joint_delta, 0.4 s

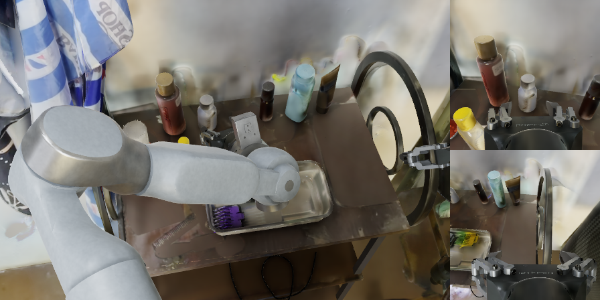R joints -105 -20 75 136 148 -28 57, 429 -226 227, 57 8 -82, 13 -99 -1, 102. L joints 151 65 -81 -101 -130 -30 -69, 633 132 89, 81 22 -54, 26 -97 0, 63. Camera -10 184 957, 55 -6 -84, -11 -99 0

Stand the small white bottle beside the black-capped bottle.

L515503501531499509524501
